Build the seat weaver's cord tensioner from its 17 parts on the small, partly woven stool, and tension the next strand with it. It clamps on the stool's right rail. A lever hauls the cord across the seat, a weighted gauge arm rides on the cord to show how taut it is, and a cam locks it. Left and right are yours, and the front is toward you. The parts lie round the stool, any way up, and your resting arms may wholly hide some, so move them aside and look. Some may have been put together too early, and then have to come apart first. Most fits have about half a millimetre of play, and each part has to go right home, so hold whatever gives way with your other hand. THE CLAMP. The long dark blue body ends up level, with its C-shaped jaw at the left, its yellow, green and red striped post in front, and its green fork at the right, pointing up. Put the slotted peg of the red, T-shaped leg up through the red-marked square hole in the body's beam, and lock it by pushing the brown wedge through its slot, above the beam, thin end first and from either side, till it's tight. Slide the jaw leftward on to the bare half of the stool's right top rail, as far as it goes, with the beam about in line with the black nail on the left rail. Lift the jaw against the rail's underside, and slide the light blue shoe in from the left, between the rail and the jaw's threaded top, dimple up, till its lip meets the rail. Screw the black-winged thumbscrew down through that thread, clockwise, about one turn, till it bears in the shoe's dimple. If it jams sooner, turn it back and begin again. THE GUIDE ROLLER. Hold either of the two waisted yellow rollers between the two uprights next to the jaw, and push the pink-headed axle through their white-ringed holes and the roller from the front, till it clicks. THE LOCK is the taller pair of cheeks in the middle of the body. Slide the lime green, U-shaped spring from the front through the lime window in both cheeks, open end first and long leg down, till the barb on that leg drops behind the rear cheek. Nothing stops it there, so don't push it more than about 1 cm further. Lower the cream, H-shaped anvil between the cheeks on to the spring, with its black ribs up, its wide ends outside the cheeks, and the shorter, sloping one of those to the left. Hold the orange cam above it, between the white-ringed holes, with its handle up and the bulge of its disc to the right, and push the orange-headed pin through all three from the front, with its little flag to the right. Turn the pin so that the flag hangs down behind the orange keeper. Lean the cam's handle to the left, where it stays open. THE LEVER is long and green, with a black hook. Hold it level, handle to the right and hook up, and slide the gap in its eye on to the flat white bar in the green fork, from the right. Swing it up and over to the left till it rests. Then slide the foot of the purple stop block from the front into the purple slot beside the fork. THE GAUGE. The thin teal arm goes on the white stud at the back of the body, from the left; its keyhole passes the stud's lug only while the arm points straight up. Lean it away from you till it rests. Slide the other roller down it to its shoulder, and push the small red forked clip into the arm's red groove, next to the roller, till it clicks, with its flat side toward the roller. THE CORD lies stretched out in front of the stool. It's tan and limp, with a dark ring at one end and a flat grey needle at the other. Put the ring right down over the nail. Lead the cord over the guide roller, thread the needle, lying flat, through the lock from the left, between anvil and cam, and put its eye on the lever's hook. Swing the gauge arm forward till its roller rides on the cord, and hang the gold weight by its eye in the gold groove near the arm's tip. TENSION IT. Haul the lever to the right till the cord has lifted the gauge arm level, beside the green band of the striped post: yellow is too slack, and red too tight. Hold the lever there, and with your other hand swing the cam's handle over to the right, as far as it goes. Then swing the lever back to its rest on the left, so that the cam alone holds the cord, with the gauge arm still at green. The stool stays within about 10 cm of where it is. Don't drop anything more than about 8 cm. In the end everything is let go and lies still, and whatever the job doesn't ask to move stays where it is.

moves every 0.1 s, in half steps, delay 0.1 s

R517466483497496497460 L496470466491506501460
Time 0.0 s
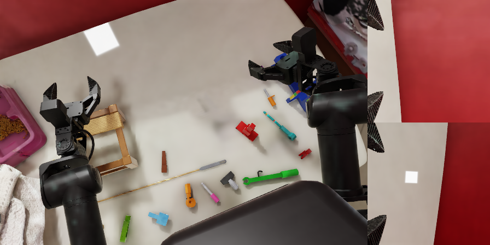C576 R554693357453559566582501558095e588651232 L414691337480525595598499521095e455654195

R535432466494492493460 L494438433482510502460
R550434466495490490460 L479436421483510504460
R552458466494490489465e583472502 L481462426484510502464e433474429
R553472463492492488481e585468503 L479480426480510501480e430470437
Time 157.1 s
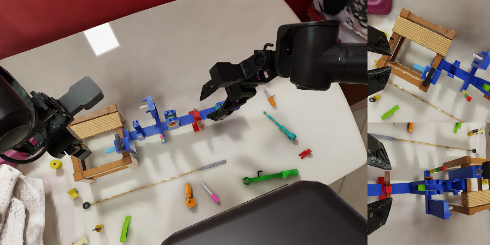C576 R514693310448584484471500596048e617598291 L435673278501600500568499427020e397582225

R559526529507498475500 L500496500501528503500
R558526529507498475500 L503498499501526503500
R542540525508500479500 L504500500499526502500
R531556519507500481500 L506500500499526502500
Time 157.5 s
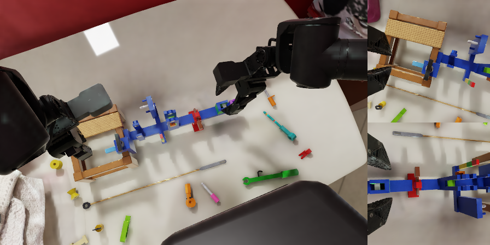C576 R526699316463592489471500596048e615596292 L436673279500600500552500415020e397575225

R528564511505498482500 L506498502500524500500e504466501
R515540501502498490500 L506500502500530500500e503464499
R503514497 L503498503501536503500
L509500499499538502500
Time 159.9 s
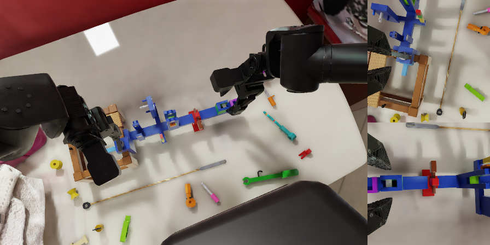C576 R531708318472596492470500595048e612599294 L450677283500600500411500454020e403561233

L511514504500538500500
L507518505500528500500
L503518503500514500500
L504518501500510500500
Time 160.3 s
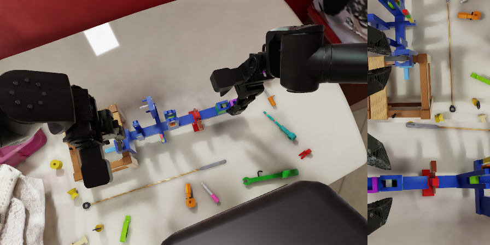C576 R531708318472596492470500595048e612599294 L451680284500600500403500475020e406562237

L502516501498510499500
L502516501498510499500
L501514503500510500500
L502512501500508500500
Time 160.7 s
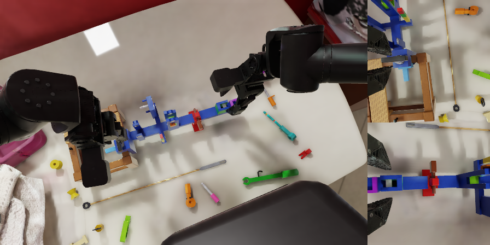C576 R531708318472596492470500595048e612599294 L452683284500600500402500483020e407563239

L502508501
hold
hold
hold
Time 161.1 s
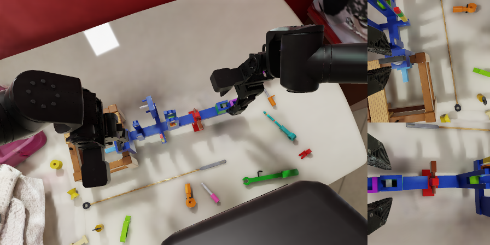C576 R531708318472596492470500595048e611599294 L452685284500600500401500485020e408564240

hold
R496512499
R495522496
R494524493502498501500
R497520492
R497518492
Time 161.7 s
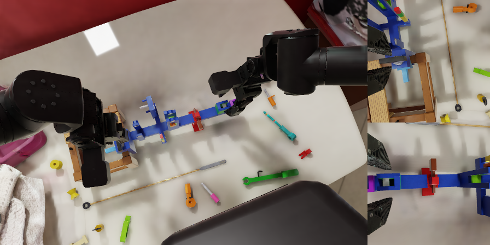C576 R530711318472596493470498595048e610600294 L452685284500600500401500485020e408564240

R496516494
R495516496
R497516497
R499510497
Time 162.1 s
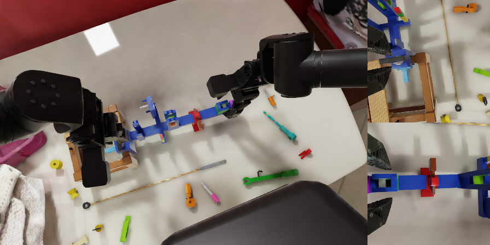C576 R529714318472596493470498595048e609602294 L452685284500600500401500485020e408564240

R501504496
R499500497500500500460
R501500498500500500460
R499500497500500500461
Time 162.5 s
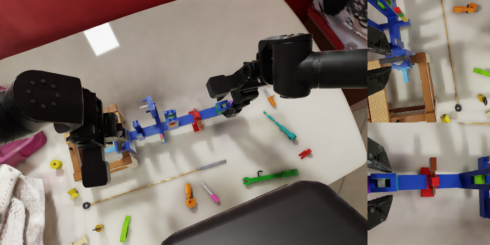C576 R529715318472596493470498595030e609603294 L452685284500600500401500485020e408564240

R499500497500500500471
R499500497500500500471
R501500498498500499471
hold
R498502499
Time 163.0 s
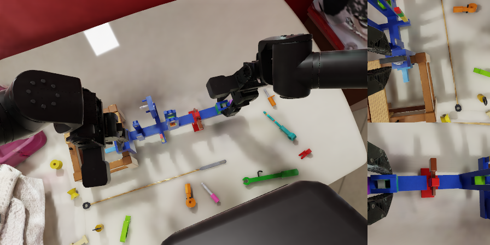C576 R529715318472596493470498595030e609603294 L452685284500600500401500485020e408564240

hold
hold
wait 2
Le515476510
Le533454521
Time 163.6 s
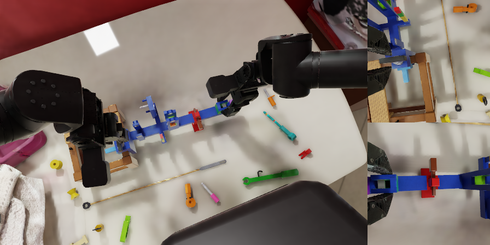C576 R529715318472596493470499595030e608603294 L453685284501600500401501485020e409562241

L492496499e542444525
L494498500e547444527
L494498500e556442528
L493498502e564440529
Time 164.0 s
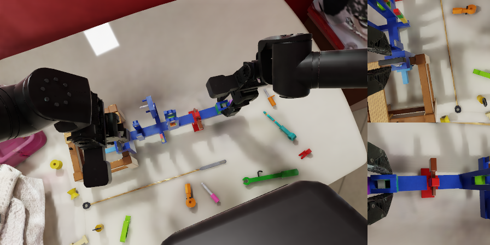C576 R529715318472596493470499595030e608603294 L453685284501600499401501486020e415555245

L490498503
L490498503
L496498500
L499498502
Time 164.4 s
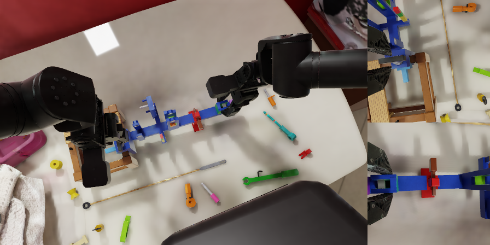C576 R529715318472596493470499595030e608603294 L452685284500600500401500485020e420551247

hold
hold
hold
hold
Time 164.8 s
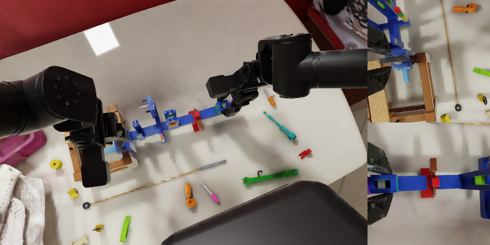C576 R529715318472596493470499595030e608603294 L452685284500600500401500485020e421549248

hold
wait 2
L500500500500456500500
L500500500500410500500
L500502496500396500500
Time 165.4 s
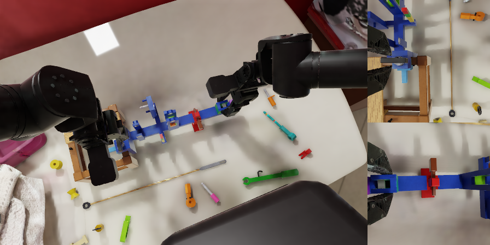C576 R529715318472596493470499595030e608603294 L452684285500600500407500463020e420550247

L503502493500396500500
L505502493499398497500
L508502495499398497500
L510502497501398498500
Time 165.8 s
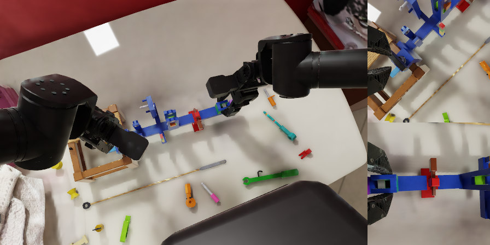C576 R529715318472596493470499595030e608603294 L451685284499600500471499404020e414555244

L511500498501398498500
L511500500501398498500
L510500506501396498500
L510502508501406496500
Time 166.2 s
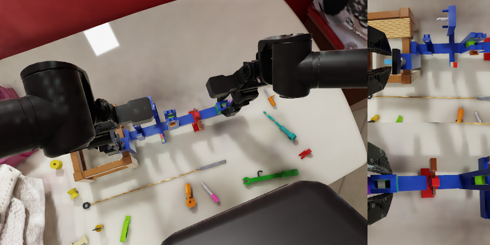C576 R529715318472596492470499595030e608603294 L451684283499600500545500410020e411565244

L504502506501436498500
L501504503501436498500
L502502501501450498500
L494504504500434500500
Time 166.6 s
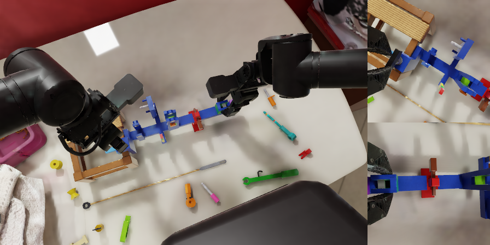C576 R529715318472596492470499595030e608603294 L453684284500600500577500437020e409571244

L497502501500406500500
L487506501500392500500
L488506498498394499500
L497516492498440499500
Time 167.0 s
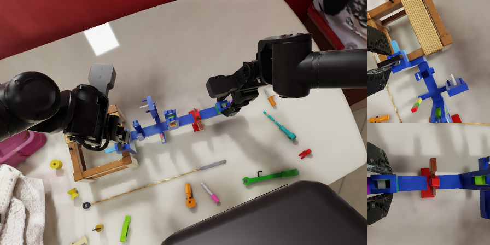C576 R529715318472596492470499595030e608603294 L452684285500600501600500499020e405573239

L500528489498486499500
L503528493
L501518498
L501514498
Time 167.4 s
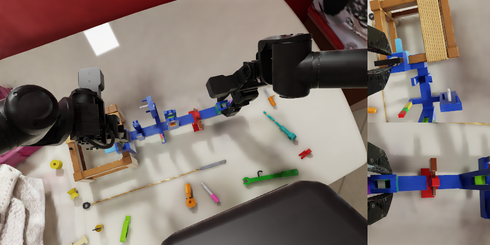C576 R529715318472596492470499595030e608603294 L452688283500600500599500515020e403576237

L500516500
L501518498
L500518500
L500518500
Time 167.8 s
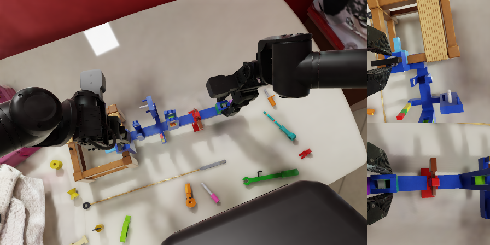C576 R529715318472596492470499595030e608603294 L452691283500600500599500515020e404577237

L500514500
L501508498500538500500
L500504500500578500500
L497498503501592503500
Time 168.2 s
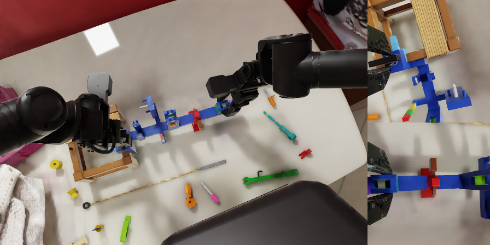C576 R529715318472596492470499595030e608603294 L453693283501600500599499486020e406576241

L496498505501592503500
L500496504500592500500
L505496504500592500500
L506496502500592500500
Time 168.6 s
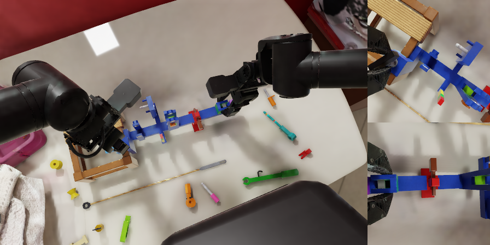C576 R529715318472596492470499595030e608603294 L452693284500600500574500432020e411572246

L505496498500592500500
L503498493500592500500
L499498491499594502500
L497498492497594501500
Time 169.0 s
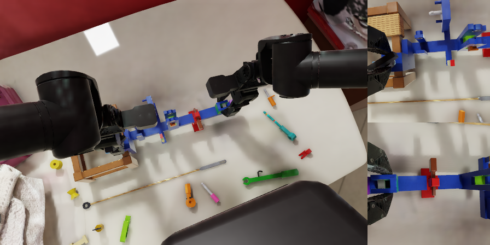C576 R529715318472596492470499595030e608603294 L453693284501600501514501401020e414566247

L494500493497592501500
L490500494499592502500
L491500496499592502500
L490500498499590502500
